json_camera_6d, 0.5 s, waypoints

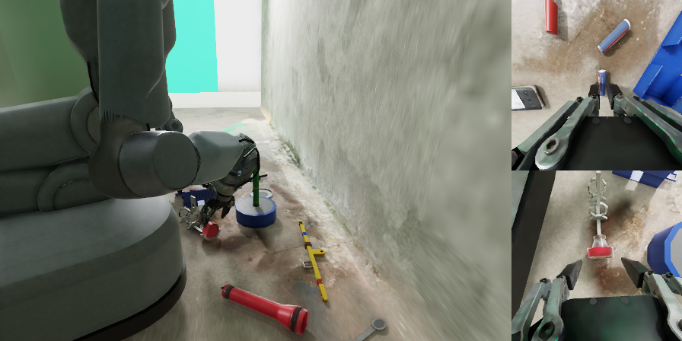R -139 168 897, -31 73 61, 69 -26 67, 73. L -348 99 1243, 2 93 37, 66 27 -70, 13. Camera 558, 0 -93 -36
{"right": {"position": [-0.139, 0.168, 0.897], "rotation": [-0.653, -0.625, 0.428, 0.693, -0.264, 0.671], "gripper": 0.073}, "left": {"position": [-0.348, 0.099, 1.243], "rotation": [0.752, -0.258, 0.607, 0.659, 0.267, -0.703], "gripper": 0.013}}

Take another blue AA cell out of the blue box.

{"right": {"position": [-0.139, 0.168, 0.897], "rotation": [-0.654, -0.623, 0.429, 0.692, -0.265, 0.671], "gripper": 0.074}, "left": {"position": [-0.346, 0.099, 1.244], "rotation": [0.752, -0.263, 0.605, 0.659, 0.266, -0.704], "gripper": 0.026}}
